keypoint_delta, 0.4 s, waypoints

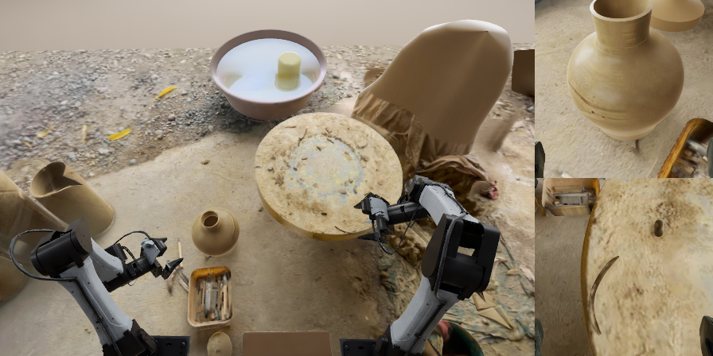R 288 842 327, -74 67 4, 2 -4 100, 98. L -348 1019 288, 63 49 61, 70 0 -72, 98. Camera 892, 0 87 50, 100 0 0

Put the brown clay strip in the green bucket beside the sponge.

R503500496496489487498503496 L500500500500500500500500500
